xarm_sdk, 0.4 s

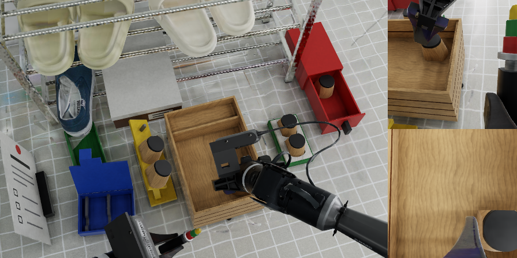R 304 -83 162, 47 3 -88, 6 -100 0, 56. L 173 83 231, 25 -82 -51, -97 -21 -14, 16. Camera 19 79 997, 43 -10 -90, -22 -98 0
right.set_servo_cartesian([303.7, -83.4, 161.7, 180.0, -27.9, 3.6])
right.set_gripper_position(477)
left.set_servo_cartesian([173.2, 83.3, 230.6, -164.3, -57.8, -91.4])
left.set_gripper_position(136)

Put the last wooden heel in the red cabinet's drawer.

right.set_servo_cartesian([302.4, -84.6, 142.1, 179.6, -27.8, 2.8])
right.set_gripper_position(475)
left.set_servo_cartesian([173.4, 83.3, 230.5, -164.4, -57.8, -91.4])
left.set_gripper_position(0)
